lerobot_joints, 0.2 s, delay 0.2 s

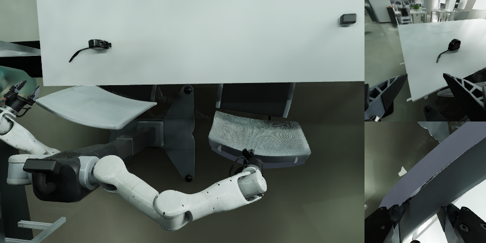R joints -49 30 -12 -60 -59 -42 -31, 35 -775 164, 25 -16 -95, 84 53 13, 35. L joints 100 -75 -140 -113 18 36 -82, 360 397 148, 76 -33 -56, -39 -92 2, 80. Camera 322 -642 1306, -12 18 -98, -1 -98 -18
{"right_j1.pos": -49.1, "right_j2.pos": 29.9, "right_j3.pos": -11.9, "right_j4.pos": -60.2, "right_j5.pos": -58.7, "right_j6.pos": -41.9, "right_j7.pos": -31.1, "right_grip.pos": 44, "left_j1.pos": 100.4, "left_j2.pos": -74.8, "left_j3.pos": -139.6, "left_j4.pos": -112.8, "left_j5.pos": 17.6, "left_j6.pos": 36.1, "left_j7.pos": -82.4, "left_grip.pos": 100}

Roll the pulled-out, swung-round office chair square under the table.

{"right_j1.pos": -51.8, "right_j2.pos": 26.9, "right_j3.pos": -7.1, "right_j4.pos": -57.9, "right_j5.pos": -55.8, "right_j6.pos": -44.2, "right_j7.pos": -27.8, "right_grip.pos": 0, "left_j1.pos": 100.4, "left_j2.pos": -74.8, "left_j3.pos": -139.6, "left_j4.pos": -112.8, "left_j5.pos": 17.6, "left_j6.pos": 36.1, "left_j7.pos": -82.4, "left_grip.pos": 100}
